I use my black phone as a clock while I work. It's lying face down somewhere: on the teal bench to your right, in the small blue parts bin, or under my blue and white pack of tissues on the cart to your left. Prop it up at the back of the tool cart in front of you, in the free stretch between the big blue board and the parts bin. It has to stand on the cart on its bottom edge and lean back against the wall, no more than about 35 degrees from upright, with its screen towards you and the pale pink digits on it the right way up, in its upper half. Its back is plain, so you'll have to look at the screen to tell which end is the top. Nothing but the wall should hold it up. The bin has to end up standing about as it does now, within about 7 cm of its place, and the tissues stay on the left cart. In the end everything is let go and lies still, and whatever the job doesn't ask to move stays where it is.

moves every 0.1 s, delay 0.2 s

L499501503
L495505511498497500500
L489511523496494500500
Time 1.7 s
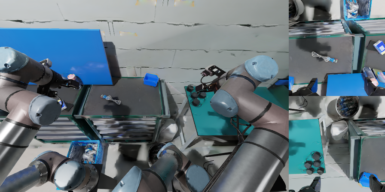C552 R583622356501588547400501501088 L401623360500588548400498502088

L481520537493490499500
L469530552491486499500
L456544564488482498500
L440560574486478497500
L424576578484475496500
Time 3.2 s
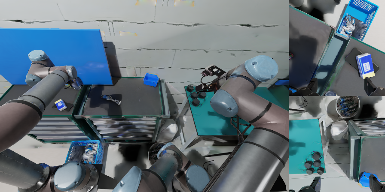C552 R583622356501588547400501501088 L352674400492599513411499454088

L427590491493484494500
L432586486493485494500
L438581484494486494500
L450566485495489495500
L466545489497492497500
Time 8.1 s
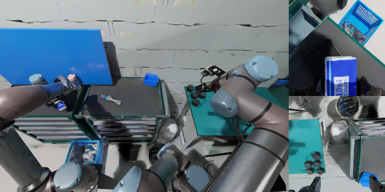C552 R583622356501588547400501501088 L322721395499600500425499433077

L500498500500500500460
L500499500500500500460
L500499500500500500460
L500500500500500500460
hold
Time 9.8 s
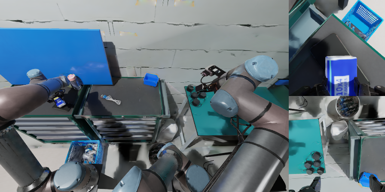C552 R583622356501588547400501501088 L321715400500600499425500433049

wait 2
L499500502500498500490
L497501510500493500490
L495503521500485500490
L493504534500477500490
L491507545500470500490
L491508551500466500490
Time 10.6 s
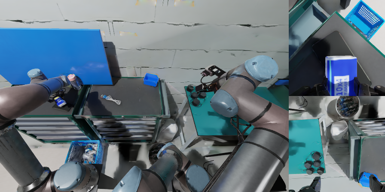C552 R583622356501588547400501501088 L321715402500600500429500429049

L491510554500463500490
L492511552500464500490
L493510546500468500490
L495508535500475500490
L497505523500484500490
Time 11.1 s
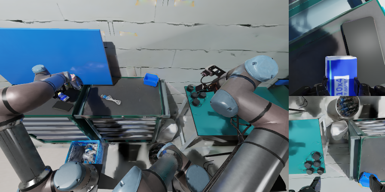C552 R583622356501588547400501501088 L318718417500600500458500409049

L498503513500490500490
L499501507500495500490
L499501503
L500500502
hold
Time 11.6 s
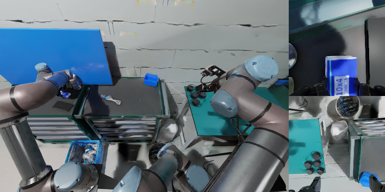C552 R583622356501588547400501501088 L317720424500600500474500403049

hold
L500501500
hold
L500503500
L500503500
L500504500
L500504500
L500505500
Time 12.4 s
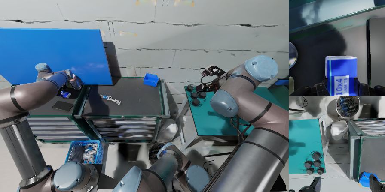C552 R583622356501588547400501501088 L317720424500600500475500403049

L500505499
L500505499
L500505499
L500505499
L500505499
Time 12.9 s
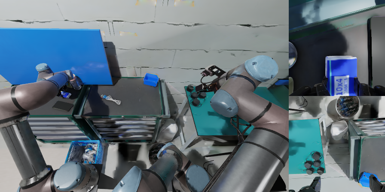C552 R583622356501588547400501501088 L317721425500600500475500403049

L500504499
L500503499
L500502499
L500502499
hold
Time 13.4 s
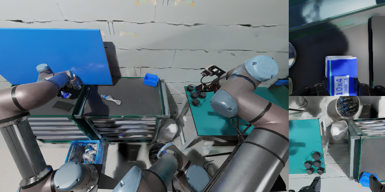C552 R583622356501588547400501501088 L317722425500600500475500403049

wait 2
L500500500500500501539
L500500500500500501539
L500497500500500501539
L500495501500500501539
L500484501500500500534
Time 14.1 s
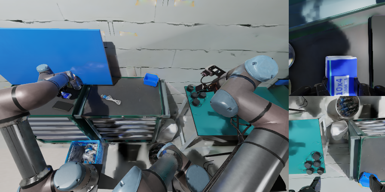C552 R583622356501588547400501501088 L317723424500600500474500403054

L500474501500500500517
L500465501
L500459502
L500466501
L500475501
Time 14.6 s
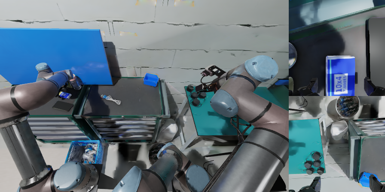C552 R583622356501588547400501501088 L317718424500600499474499403087

L500484501
L500490501
L500493502
L500495502
L500497501
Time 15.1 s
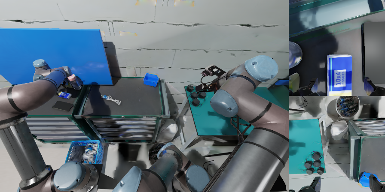C552 R583622356501588547400501501088 L317712424500600499474499403087

hold
hold
hold
hold
hold
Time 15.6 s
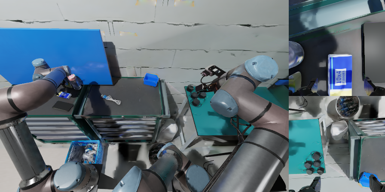C552 R583622356501588547400501501088 L317711424500600500474500403087

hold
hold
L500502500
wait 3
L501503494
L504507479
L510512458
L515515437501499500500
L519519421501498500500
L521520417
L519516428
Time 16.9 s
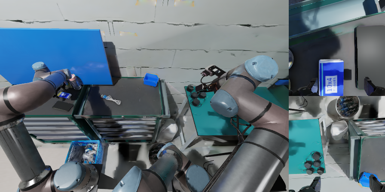C552 R583622356501588547400501501088 L320715414500600499475499403087

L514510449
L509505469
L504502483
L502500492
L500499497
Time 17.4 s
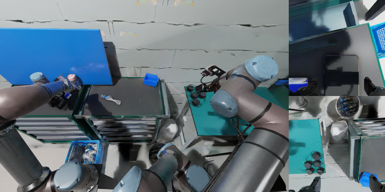C552 R583622356501588547400501501088 L324719397500600500476500403087

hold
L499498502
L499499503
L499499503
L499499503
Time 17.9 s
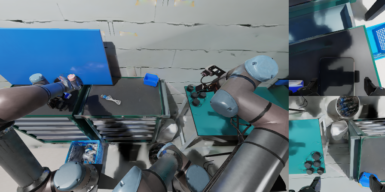C552 R583622356501588547400501501088 L325720395500600500476500403087

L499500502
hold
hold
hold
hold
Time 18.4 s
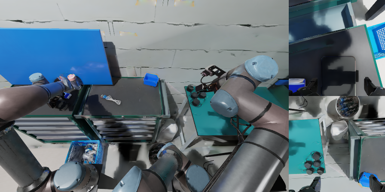C552 R583622356501588547400501501088 L324719396500600500476500403087

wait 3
L493505502
L478514507
L471519510
L473516510
L481511507
L488506505
L494503503
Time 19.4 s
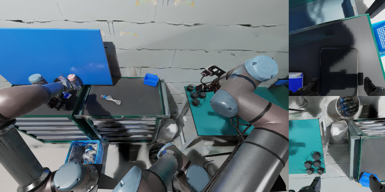C552 R583622356501588547400501501088 L319723397500600500476500403087

L497501502
L498500501
hold
hold
hold
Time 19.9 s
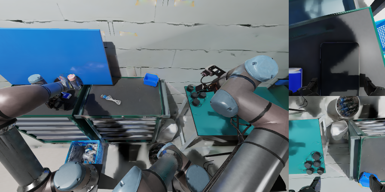C552 R583622356501588547400501501088 L317724398500600500476500403087

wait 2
L500501500
L500502500
L500503501
L500504501
L500504500
L500504501
L500504501
L500504501
L500504501
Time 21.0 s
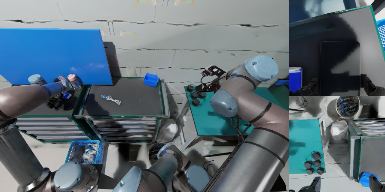C552 R583622356501588547400501501088 L317725399500600500476500403087

L500505501
L500504501
L500503500
L500502500
hold
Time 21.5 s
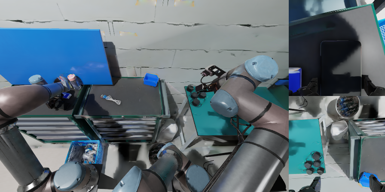C552 R583622356501588547400501501088 L317726399500600500476500403087

hold
L500502500
L500503499
L500503499
L500503499
L500502499
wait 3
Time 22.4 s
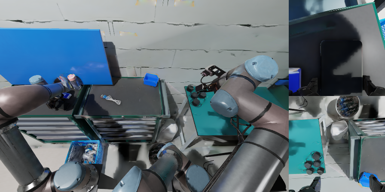C552 R583622356501588547400501501088 L317727399500600500476500403087

L500500499499500500460
L500500499499500500460
L500500499499500500460
hold
L500499501500500500460
L500499501501500500460
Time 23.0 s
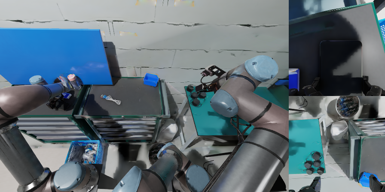C552 R583622356501588547400501501088 L317727398500600499476499403078

L500499502501500500460
hold
hold
hold
hold
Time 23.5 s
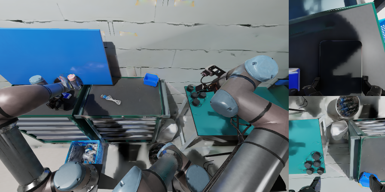C552 R583622356501588547400501501088 L316727399500600500476500403078

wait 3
L501486499
L502472499
L519456497502497497490
L535444497505494495490
L552438496508491492490
L564438494509489490490
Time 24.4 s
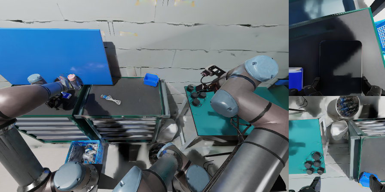C552 R583622356501588547400501501088 L318722398501600500477501403078

L552452495507491492490
L556453494508490491490
L560453494509490491490
L567449493510489490490
L573445493511488489490
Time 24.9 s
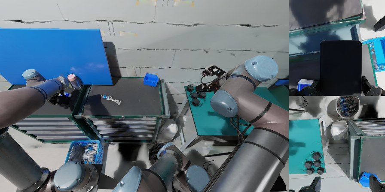C552 R583622356501588547400501501088 L334705397509599509487510401078

L557457494508490491490
L559456494509490491490
L561455494509489491490
L568450494510488490490
L574446493511487489490
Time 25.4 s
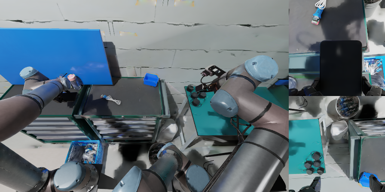C552 R583622356501588547400501501088 L353691395517596520500521402078

L558457494509490491490
L559456494509490490490
L561455494510489490490
L567450494511488489490
L573446493511487488490
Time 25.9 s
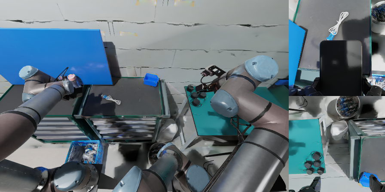C552 R583622356501588547400501501088 L374675392524591533515530406078

L557458494509490491490
L559457494509490491490
L561455493509490491490
L568450493510489490490
L573446493511488489490
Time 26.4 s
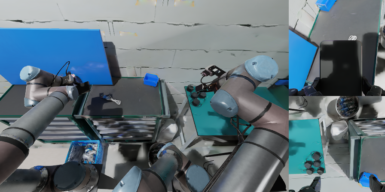C552 R583622356501588547400501501088 L391662391528585544528537411078

L557458494509490491490
L558456494509490490490
L560455494509490490490
L559455494509490491490
L557457494508490491490
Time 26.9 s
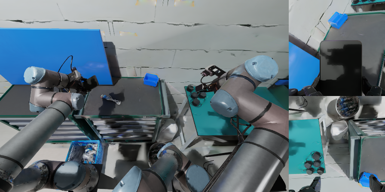C552 R583622356501588547400501501088 L410648388531577556542542419078

L542468495506493493490
L528479497504495495490
L515488498502497497490
L508494499
L503497500
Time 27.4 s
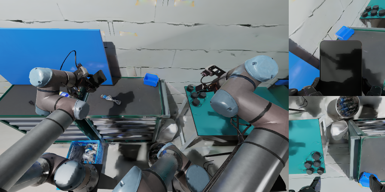C552 R583622356501588547400501501088 L425637387532570564552544426078

hold
hold
hold
L501500502
L506499506501500498490
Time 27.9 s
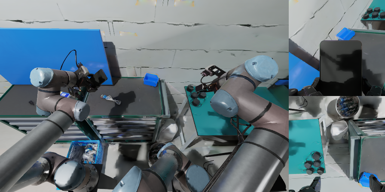C552 R583622356501588547400501501088 L426636386532569565553544427078

L514497512503500496490
L523494519504501492490
L533492525506501488490
L543490530507502485490
L552488534508502482490
L560487535508503479490
L567487535508504476490
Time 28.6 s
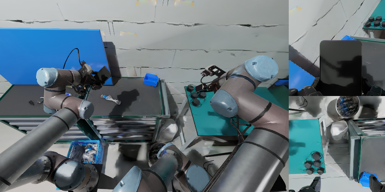C552 R583622356501588547400501501088 L434634392538563568557542429078

L572487532508506474490
L576488528508507472490
L579490522508509471490
L579492515507510470490
L578495507506512470490
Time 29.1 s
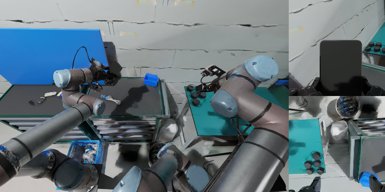C552 R583622356501588547400501501088 L454630402555546570563532430078

L576498499506513471490
L572501492505514472490
L568504484504515473490
L562507478503515474490
L556509473503516476490
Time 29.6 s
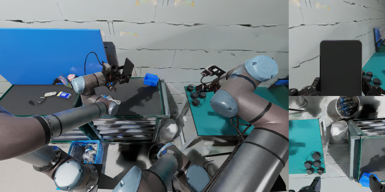C552 R583622356501588547400501501088 L478629404573521565562517424078

L549511470502515478490
L541512469502515481490
L534513470501514484490
L528512472501512487490
L521511477501510490490
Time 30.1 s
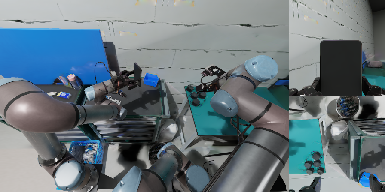C552 R583622356501588547400501501088 L494631396585500552552505415078

L515508482501507493490
L509506489500504495490
L505504493500503497490
L503502497
L501502499
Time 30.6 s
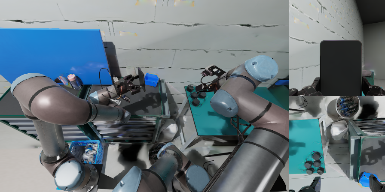C552 R583622356501588547400501501088 L500633390589490544544500410078

hold
hold
hold
hold
hold
